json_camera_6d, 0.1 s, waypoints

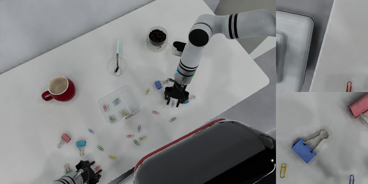R 136 39 805, -9 62 78, 97 25 -8, 30. L -150 267 728, 25 7 97, -69 -68 23, 30. Camera 806, 0 -32 -95
{"right": {"position": [0.136, 0.039, 0.805], "rotation": [0.245, -0.749, 0.616, 0.965, 0.248, -0.083], "gripper": 0.030}, "left": {"position": [-0.150, 0.267, 0.728], "rotation": [-0.677, 0.727, 0.117, -0.694, -0.683, 0.227], "gripper": 0.030}}

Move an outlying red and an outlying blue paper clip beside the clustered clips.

{"right": {"position": [0.136, 0.044, 0.811], "rotation": [0.243, -0.746, 0.620, 0.966, 0.244, -0.085], "gripper": 0.030}, "left": {"position": [-0.149, 0.270, 0.735], "rotation": [-0.671, 0.732, 0.116, -0.699, -0.677, 0.231], "gripper": 0.030}}
